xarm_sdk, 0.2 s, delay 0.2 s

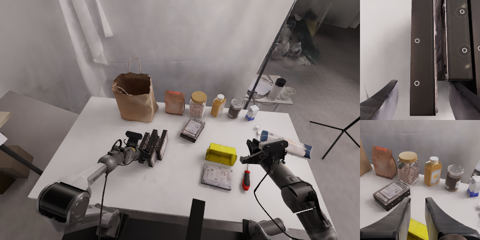R 250 -230 325, 91 27 -31, 29 -96 0, 16. L 297 246 92, 52 -8 -85, -17 -99 -2, 52. Camera -117 25 871, 64 3 -77, 8 -100 2
right.set_servo_cartesian([250.2, -229.7, 325.2, -179.9, -71.8, 16.7])
right.set_gripper_position(133)
left.set_servo_cartesian([297.0, 245.5, 92.2, -179.0, -31.5, -10.3])
left.set_gripper_position(440)

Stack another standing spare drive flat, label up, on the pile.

right.set_servo_cartesian([250.3, -229.8, 325.1, -179.8, -71.8, 16.6])
left.set_servo_cartesian([318.6, 241.5, 101.9, -179.5, -33.8, -9.6])
left.set_gripper_position(434)
